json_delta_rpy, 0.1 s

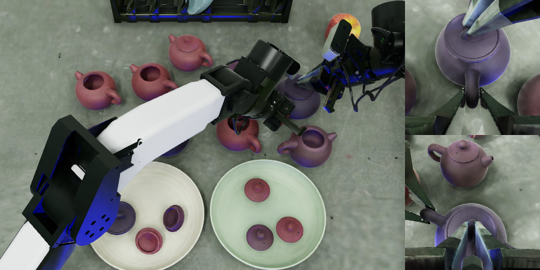R 506 -197 70, 28 65 -70, 92 -40 -1, 7. L 463 -145 43, 44 -44 -78, -72 -70 -1, 14. Camera -15 -3 724, 52 0 -85, 1 -100 1

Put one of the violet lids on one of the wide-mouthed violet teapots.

{"right": {"grip": 0.00}, "left": {"grip": 0.00}}
